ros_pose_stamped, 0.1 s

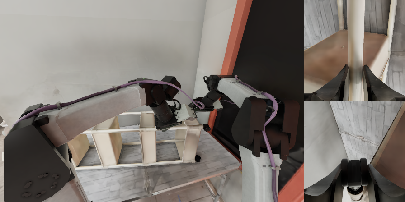R 478 -191 253, 47 25 -85, -85 -11 -51, 26. L 291 -11 262, 42 -35 -84, -91 -11 -41, 15. Camera -83 10 557, 92 8 -39, 7 -100 -3
right_pose: {position: {x: 0.4784, y: -0.1913, z: 0.2531}, orientation: {x: -0.739, y: 0.614, z: -0.104, w: 0.258}}
right_gripper: {position: 0.0260}
left_pose: {position: {x: 0.2909, y: -0.0111, z: 0.2624}, orientation: {x: -0.688, y: 0.666, z: -0.286, w: 0.021}}
left_gripper: {position: 0.0152}

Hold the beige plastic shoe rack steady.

right_pose: {position: {x: 0.4814, y: -0.2046, z: 0.2535}, orientation: {x: -0.740, y: 0.614, z: -0.117, w: 0.250}}
right_gripper: {position: 0.0000}
left_pose: {position: {x: 0.2800, y: 0.0522, z: 0.2638}, orientation: {x: -0.700, y: 0.665, z: -0.259, w: 0.038}}
left_gripper: {position: 0.0000}
